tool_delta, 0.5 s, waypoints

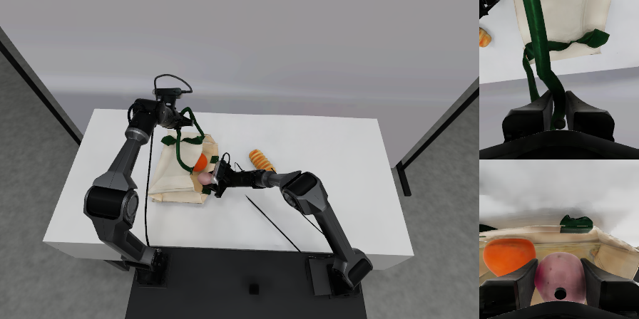R -116 1016 524, -84 49 22, -26 -1 -97, 48. L -203 763 612, 10 86 51, -98 0 20, 14. Camera 1087, 1 85 52, 100 -1 0

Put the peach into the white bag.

R494505571499502499497 L500500500500500500486
